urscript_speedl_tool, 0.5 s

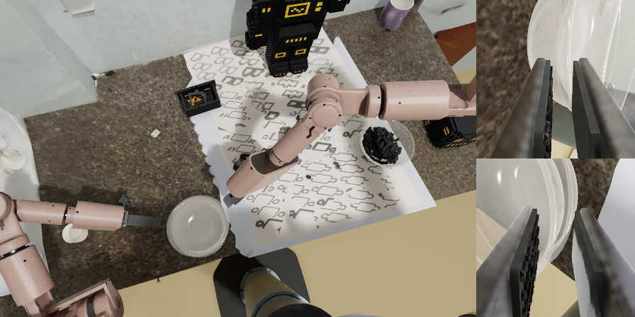R -16 720 116, -52 79 -34, 67 62 41, 15. L -213 760 64, 87 48 -5, 48 -88 0, 8. Camera 833, 0 96 30, 100 0 0

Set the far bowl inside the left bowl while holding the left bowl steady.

speedl(in_tool([0.000, 0.000, 0.000, 0.00, 0.00, 0.00]), a=5) # right
rq_move(205) # right
speedl(in_tool([-0.001, 0.000, -0.012, 0.01, 0.00, 0.01]), a=5) # left
rq_move(226) # left
